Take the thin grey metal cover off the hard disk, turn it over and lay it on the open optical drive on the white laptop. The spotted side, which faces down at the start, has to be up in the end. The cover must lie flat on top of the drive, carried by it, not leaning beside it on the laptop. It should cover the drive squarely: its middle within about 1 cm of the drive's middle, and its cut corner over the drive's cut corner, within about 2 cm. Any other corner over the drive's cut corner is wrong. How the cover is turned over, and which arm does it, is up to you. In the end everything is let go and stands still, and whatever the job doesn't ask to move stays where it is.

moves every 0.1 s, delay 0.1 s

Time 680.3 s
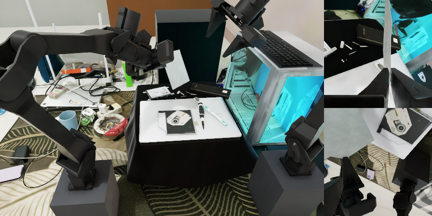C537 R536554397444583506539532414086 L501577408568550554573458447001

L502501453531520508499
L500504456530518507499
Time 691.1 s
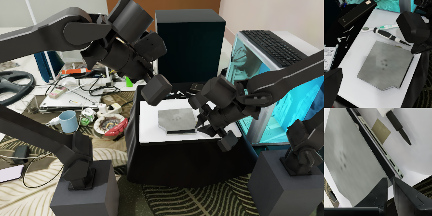C537 R526614379453577543556564447004 L496568371553567551549525416086

R501500500500500499515
R502499498500500500510
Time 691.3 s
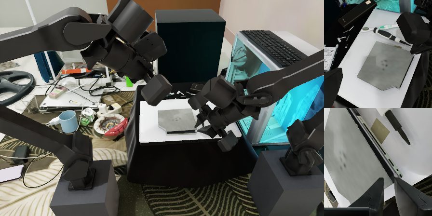C537 R526615379454578543556563447015 L496568371553567551549525416086

R503499497
R505498495
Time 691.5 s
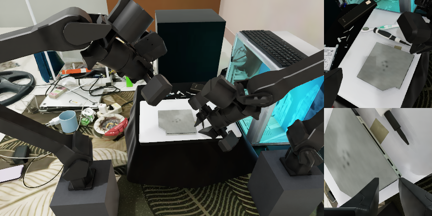C537 R526614378453577543557563447019 L496568371553567551549525417086

R507497494
R506493495500500500507
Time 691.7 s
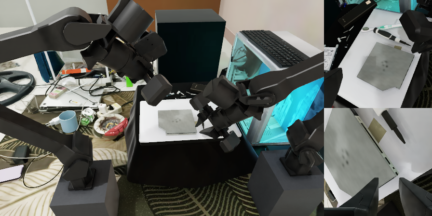C537 R527614377453577543557563447019 L496568371553567551549525417086

R504488496500500500507
R503485497
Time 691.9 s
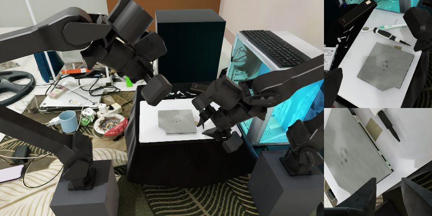C537 R528612376453578543557563447027 L496568371553567551549525417086

R503487497
R503487498500500500507
